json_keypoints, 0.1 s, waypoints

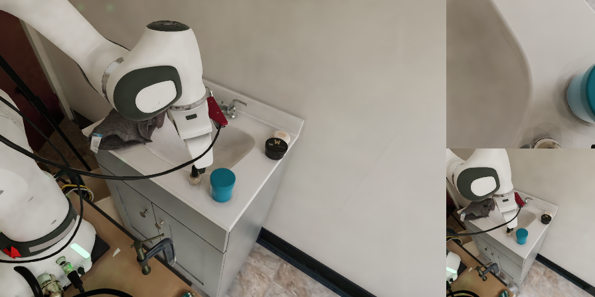R 312 -160 86, 11 -10 -99, -62 -79 2, 48. Camera -31 -419 548, 63 35 -69, 54 -84 7
{"arm": {"points": [299.4, -147.6, 204.7, 333.1, -133.3, 85.5, 291.2, -186.6, 86.6]}}

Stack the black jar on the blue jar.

{"arm": {"points": [339.0, -147.0, 250.6, 373.1, -130.1, 131.7, 331.3, -184.3, 131.8]}}
